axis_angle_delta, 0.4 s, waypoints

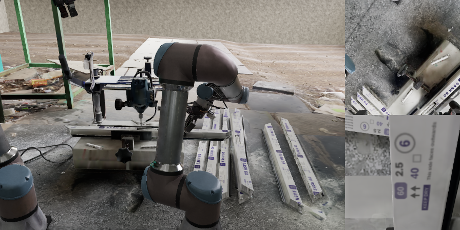R 557 -250 149, 0 50 -86, -100 0 0, 41. L 261 158 714, 10 -25 -96, 78 63 -8, 87. Camera -765 -224 772, 93 2 -37, 3 -100 1

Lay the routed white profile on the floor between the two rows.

right position: 0.0 -11.2 0.0; rotation: -0.43 0.86 0.27 0.1; gripper: 0.1
left position: 0.0 0.0 0.0; gripper: 8.8
